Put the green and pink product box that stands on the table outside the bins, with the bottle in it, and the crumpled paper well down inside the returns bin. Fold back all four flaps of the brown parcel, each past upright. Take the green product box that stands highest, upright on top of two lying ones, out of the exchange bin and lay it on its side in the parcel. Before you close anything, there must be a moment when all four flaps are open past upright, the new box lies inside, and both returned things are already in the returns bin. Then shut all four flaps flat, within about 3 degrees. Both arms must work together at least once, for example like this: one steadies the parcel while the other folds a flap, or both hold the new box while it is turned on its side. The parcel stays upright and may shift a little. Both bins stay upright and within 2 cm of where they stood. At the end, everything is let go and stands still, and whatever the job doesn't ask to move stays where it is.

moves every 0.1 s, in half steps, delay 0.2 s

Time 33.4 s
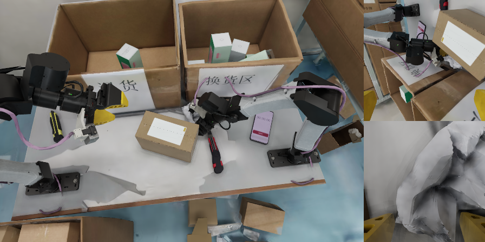C564 R514714351451586516551514585060 L455629321580560510440580501093

R497498512504506500494
R497498512504506498494
R497498512504506498494
R499498512504506498494
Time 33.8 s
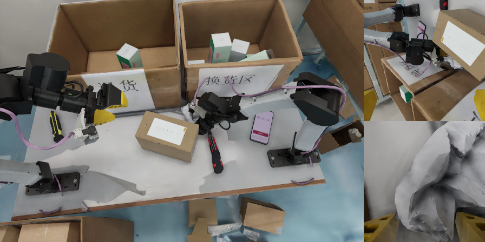C564 R514714351451586516551514585053 L455629321580560510440580501093

R499498512504508498494
R499498512504508498494
R499498512504506498494
R499498514502506500494
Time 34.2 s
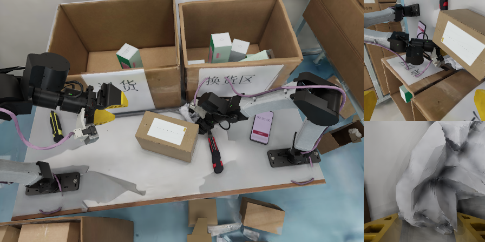C564 R514714351451586516551514585047 L455628321580560510440580501093

R499498514502506498495
R499498512502506498495
R499498512502506498507
R499498512502506500500
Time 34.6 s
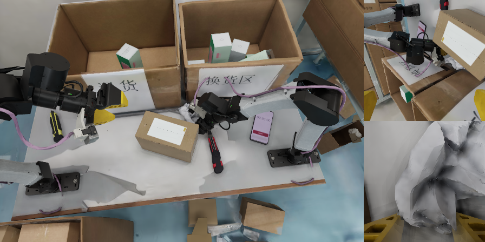C564 R514714351451586516551514585044 L455628321580559510440580501093

R499498512502506500500
R499498514502506498500
R499498512502506498500
R499498512502506498500
R499498514502506498500
R499498514502506500500
R499498512502506498500
R499498512502506498500
R499498514502506500500
R499498514502506498500
R499498512502506498500
R509478511502506500500
R519456511502506500500
R532424506502506500500
R540394501504506500500
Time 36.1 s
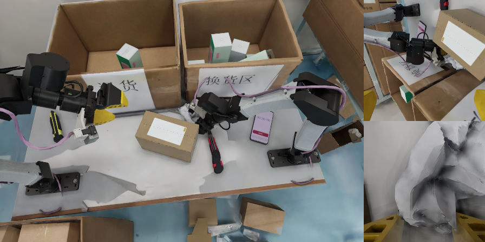C564 R514714351451586516551514585044 L455628321580559510440580501093

R541368491504506502500
R539356485504504502500
R524352476501500510500
R513352467499494518500
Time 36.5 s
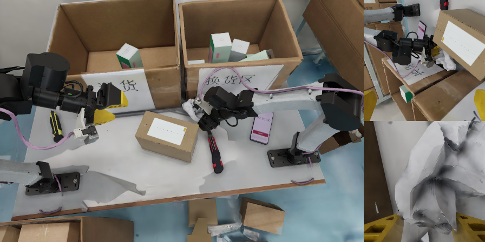C564 R518700349449584517551514585044 L455628321580559510440580501093

R495362458498490526500
R482368452495486534500
R458376441495484540500
R441378431495482546500
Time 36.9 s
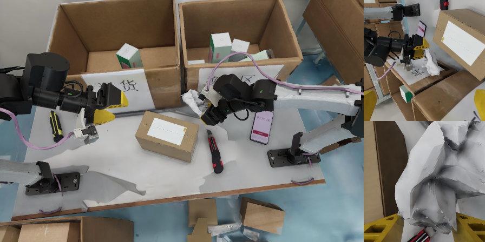C564 R518678344439578515545518587044 L455628321580559510440580501093

R429396432497486544500
R424410440497490542500
R424418450497496538500
R438432471498502530500
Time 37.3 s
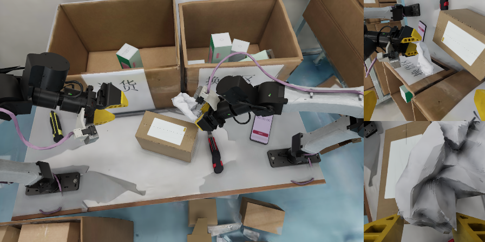C564 R510666333426567505531526591044 L455628321580559510440580501093

R434442473498504528500
R432448471500504528500
R425446464500504528500
R436448475500504526500
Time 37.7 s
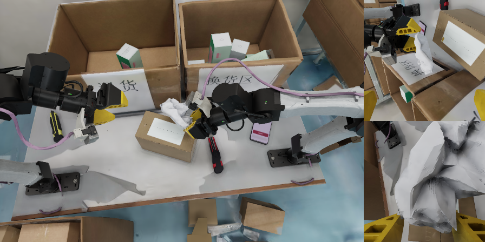C564 R501661324419559500522531592044 L455628321580559510440580501093

R443444484500508526500
R449444490500508524500
R451446490500508524500
R454452493500508522500
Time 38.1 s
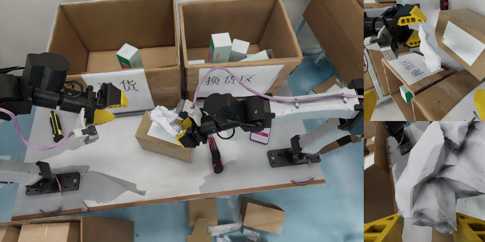C564 R493660317415553497517533593044 L455628321580559510440580501093

R464456497500508520500
R468456500501508518500
R470456502499508516500
R470456502499508516500
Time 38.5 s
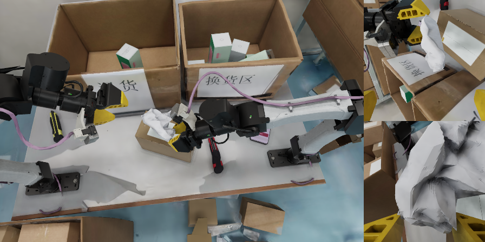C564 R489659313413549496514533593044 L455628321580559510440580501093

R472458502499508516500
R472460502499508514500
R476462504499508514500
R481462509499508512500
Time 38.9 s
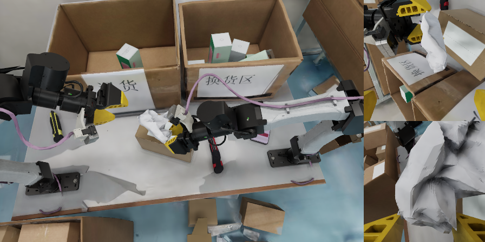C564 R486657311412547495513534593044 L455628321580559510440580501093

R485464511499508512500
R487466511499508512500
R487466511499508510500
R487466511499508510500
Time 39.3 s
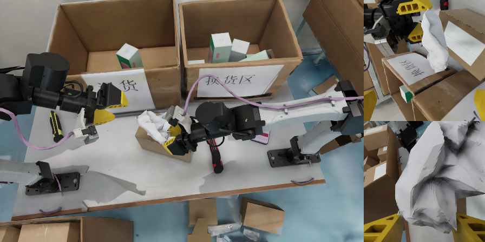C564 R485657311411546495512534593044 L455628321580559510440580501093

R489468511499508510500
R489468511499508510500
R489468511499508510500
R489468511499508510500
R489468511499508510500
R489470511499508508500
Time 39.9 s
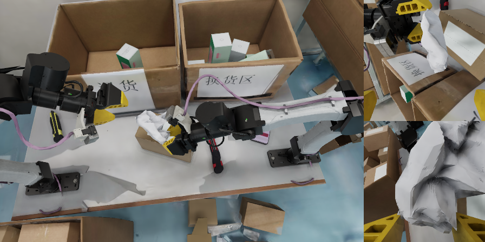C564 R485656311411545495512534593044 L455628321580559510440580501093

R491478507500506506500
R496490506
hold
R500504502
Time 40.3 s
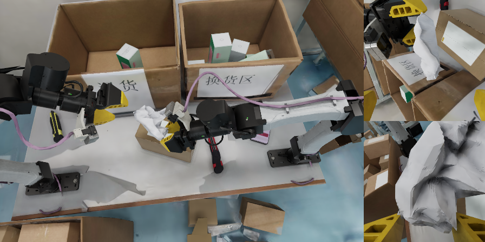C564 R483652312409541498513535593044 L455628321580559510440580501093

R500504502
R500504500
R500504500
hold
R500504500
R500504500
R500504500
R500504500
R500504500 L522520502500500500495
L546540505500500500495
L544542507500498500494
L551554516500496502494
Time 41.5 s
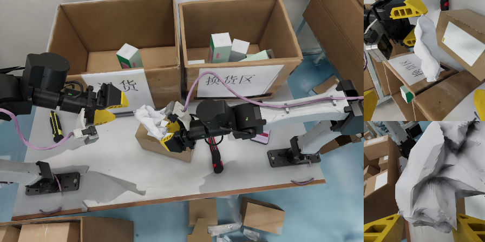C564 R483652312409541498514535593044 L456628320580559509441581502091

L552554522500494502494
L553550520498494500494
L549548520498492502494
L541542517498492502494
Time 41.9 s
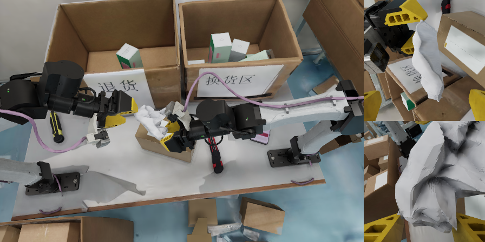C564 R483652312409541498514535593044 L462634320581558508441581504082

L537536517500494502494
L527532516498494502495
L523534516498494502494
L523534514498494504494
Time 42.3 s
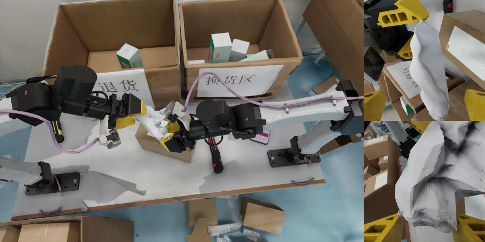C564 R483652312409541498514535593044 L468637321581558509442581503074

L523536512498494504494
L525538512498494504500
L525536514498494504500
L521534514498494506500
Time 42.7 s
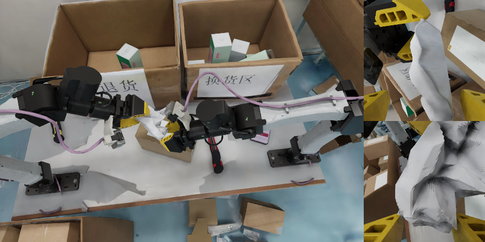C564 R483652312409541498514535593044 L470638321581557509442582504066

L515532511498494506500
L511528511498494504500
L507522511498494504495
L507522511498494504495
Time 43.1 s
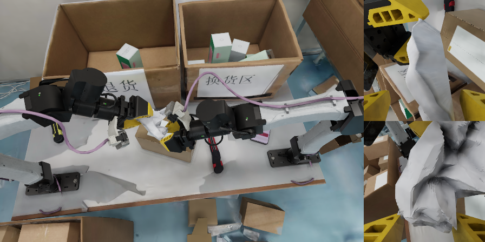C564 R483652312409541498514535593044 L472640322581558509442581503066

L507524511498494504494
L505524510498494504494
L507524509498494504494
L505524508498496504494
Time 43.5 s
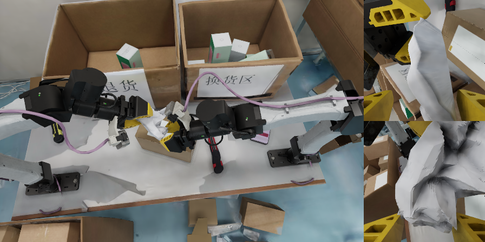C564 R483652312409541498514535593044 L472640322581557509442581503059

L505526508498496506494
L505526508496496506494
L505524508498496504494
L507524509498496504494
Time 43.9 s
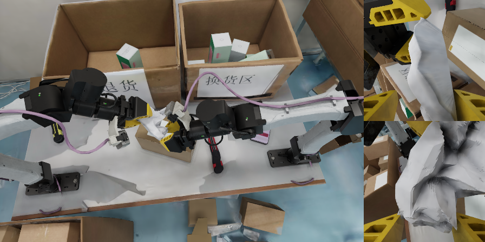C564 R483652312409541498514535593044 L472640322581557509442581503050

L507522509498496504494
L507520509498496502494
L509518509498496502494
L509518509498496502494
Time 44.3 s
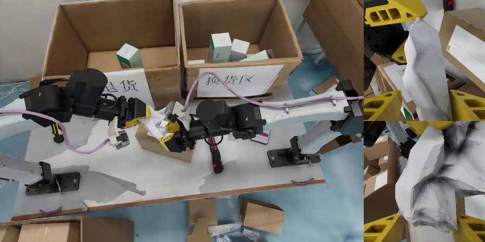C564 R483652312409541498514535593044 L471641322580559510441581503042

L511516509498496500494
L511514509498496500494
L511514509498498500494
L511514509498498500494
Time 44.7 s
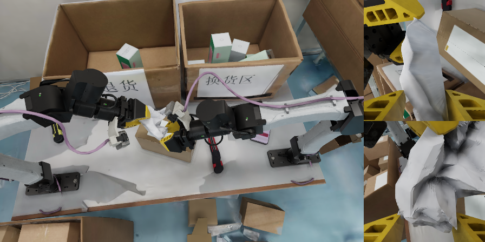C564 R483652312409541499514535593044 L471641322580559510440580502036

L511514509498498500494
L512516507498498500494
L510516507498498502494
L510518507498498502494
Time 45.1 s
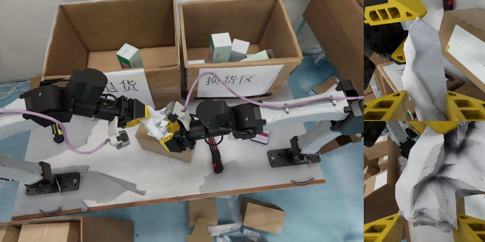C564 R483652312409541499514535593044 L472641322580558510441581502029

L508518507498498502494
L508520507498498502494
L508520507498498502495
L508518507498498502507
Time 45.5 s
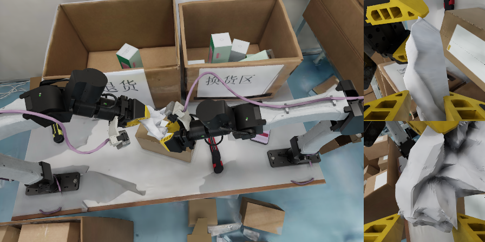C564 R483653312409541499514535593044 L472641322581558510441581502026

L508520507
L508520507
L508520507
L508520507
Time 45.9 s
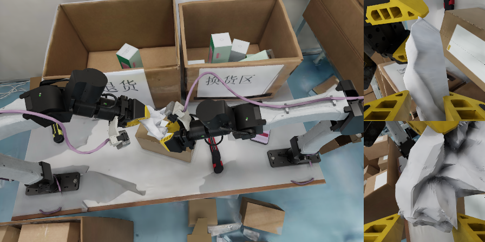C564 R483653312409541499514535593044 L472641322581558510441581502026

L508520507
L508518507
L508516505
R496496500 L506512504
R496494500 L506512504
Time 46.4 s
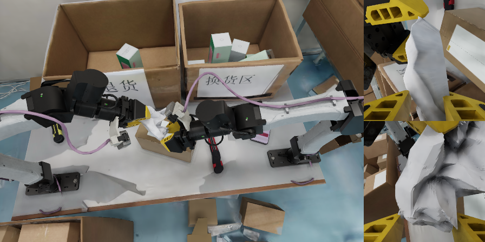C564 R484653312410543499515535593044 L472641322581558510442581502026

R496494500 L506512504
R496494500 L506512504
R496494500 L506512504
R496494500 L506512504
R496494500 L506512504
R496494500 L504510504
R496492500 L504510504
R496492500 L504508502
R496490500 L504508502
R496490500 L504508504
R496492500 L504508504
R496490500 L504508504
R496490500 L504508502
R496490500 L504508502
R496490500 L504508502
R496490500 L504508502
R496490500502500504531 L504508502
R498490500502500504531 L504508502
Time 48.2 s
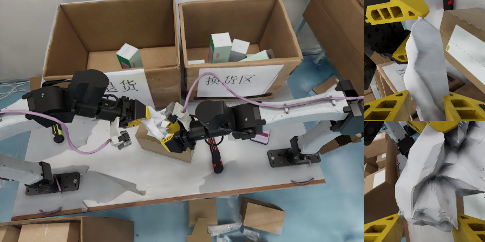C564 R484654312410543499515535592044 L472642322581558510441581502026

R498490500502500504518 L500504502
R502496500 L494492498
R504496498 L492492497
R504496498 L492492497
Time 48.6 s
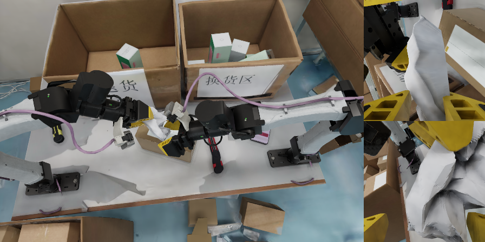C564 R483653312409542499515535592074 L474644323580559510441581501025

R532488500500500500500 L492492499
R560478501 L492492497
R588470503498502500500 L492492497
R576468502 L492492497
R564482505490508495500 L472466496
R552512506483516487500 L454442495
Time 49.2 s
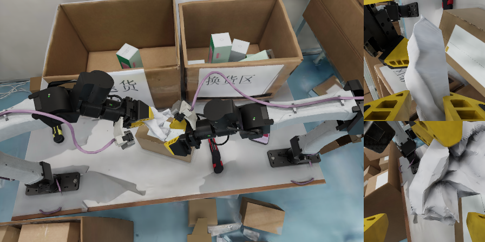C564 R489650312408539499514536592074 L474644323580559510441581501025

R556538508477522480500 L439420489
R550536508481518481500 L445418490
R549528512477522484500 L438412497498492494500
R547524516473528486500 L433412505492484493500
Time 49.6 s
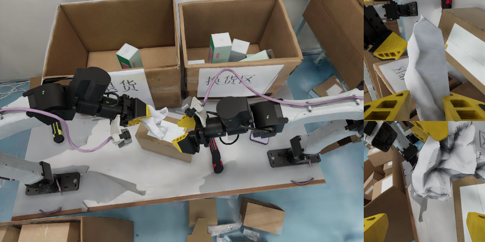C564 R494648312408538501518542589074 L471640324579560510440580499025

R545528513475526484500 L439418507490480493500
R545532515471530484495 L445420516487472489500
R547536518467534481495 L448428522483464487500
R549540518463540481494 L449430536479456486500
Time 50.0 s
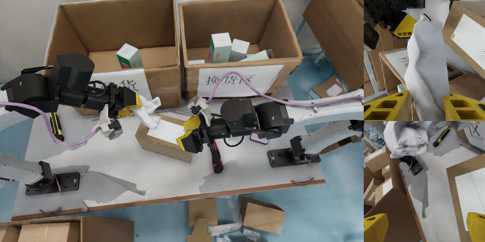C564 R497649313409541505527551581074 L467631326580558515443582493025

R551542520461542481500 L451426542479452484500
R553542520459544481500 L450428546479450482500
R554542522459544481500 L452438551479450484500
R554542522459544481500 L448452556477450486500
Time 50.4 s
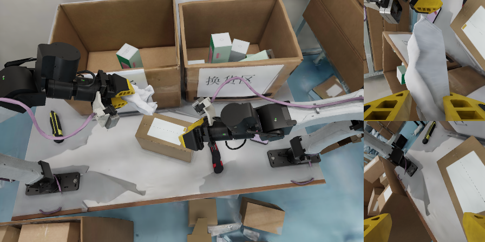C564 R500652314412546511541563566068 L463623332580554525451584474025

R554542522459544483500 L445454560477448486500
R550544522459544485495 L439460566477448486500
R551546520459544487495 L437462567479448486500
R547552518461542487495 L431470569479450486500
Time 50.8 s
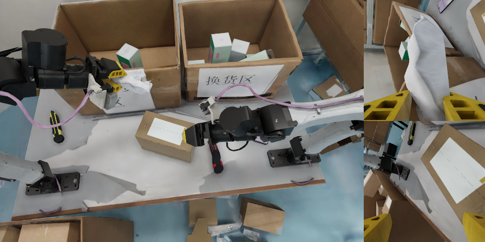C564 R504656315417553516555572543067 L459616342577552538467583455025

R545560517461540487500 L427474569481454487500
R539552515471532488500 L436478549487464489500
R533558515473530492500 L436478549487466489500
R527566516472530494500 L436476549489466487500
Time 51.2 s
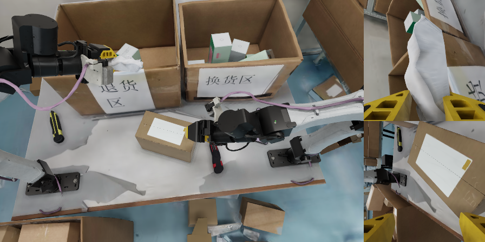C564 R506661316421558519561577518061 L452614354569552551485579440025

R523564516474528496500 L440476548491468489500
R517564515472530498500 L438478547489468489500
R509566513470530502500 L438474551489466487500
R509564513474528500500 L441476544491470489500
